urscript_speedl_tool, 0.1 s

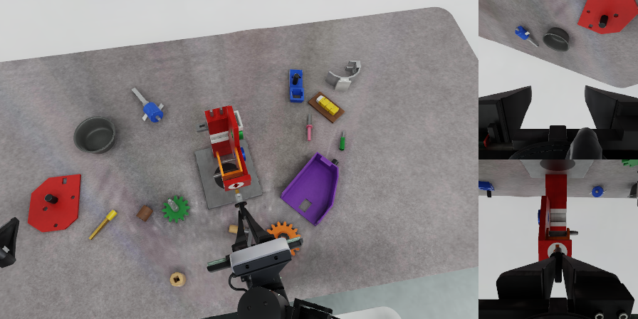R 9 577 129, -26 19 95, -96 0 -27, 8. L -383 498 86, 2 60 80, -91 34 -24, 62. Camera 748, 0 92 39, 100 0 0

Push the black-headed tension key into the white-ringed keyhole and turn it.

speedl(in_tool([-0.003, 0.007, 0.021, 0.00, 0.00, 0.00]), a=5) # right
rq_move(255) # right
speedl(in_tool([0.000, 0.000, 0.000, 0.00, 0.00, 0.00]), a=5) # left
rq_move(82) # left
